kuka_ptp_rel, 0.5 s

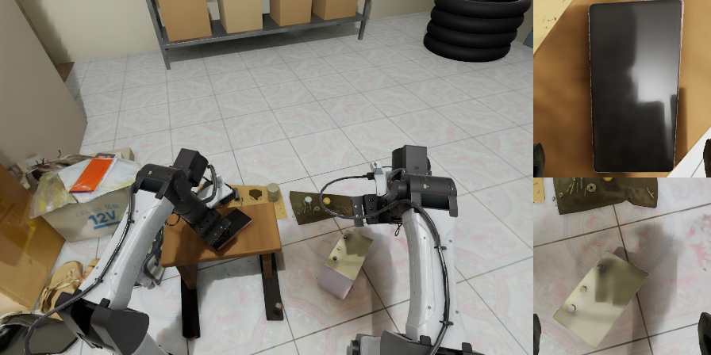R joints -14 76 99 -84 -5 -11, 270 -300 322, 48 -3 -87, -2 -100 2, 98. L joints -21 94 110 -89 8 25, 299 111 284, 22 -23 -95, -73 -69 0, 98. Camera -120 -25 877, 70 -2 -72, -7 -100 -4

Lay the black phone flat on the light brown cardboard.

L: PTP_REL {A1 -0.01, A2 -0.09, A3 -0.09, A4 0.17, A5 0.07, A6 0.18}
